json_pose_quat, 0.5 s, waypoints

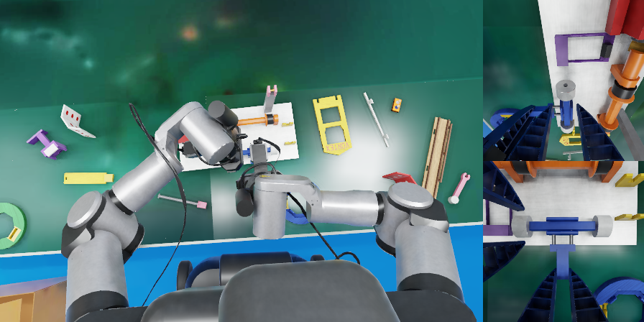R 295 -32 50, 34 2 -94, 5 -100 0, 16. L 361 16 83, 1 -25 -97, 100 6 0, 33. Camera 184 21 1071, 15 -1 -99, -6 -100 0
{"right": {"position": [0.295, -0.032, 0.050], "rotation": [0.006, -0.984, -0.026, -0.174], "gripper": 0.016}, "left": {"position": [0.361, 0.016, 0.083], "rotation": [0.091, 0.681, 0.721, -0.088], "gripper": 0.033}}

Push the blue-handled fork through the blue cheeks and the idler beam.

{"right": {"position": [0.297, -0.032, 0.050], "rotation": [0.005, -0.984, -0.026, -0.174], "gripper": 0.000}, "left": {"position": [0.363, 0.019, 0.096], "rotation": [0.093, 0.681, 0.721, -0.087]}}
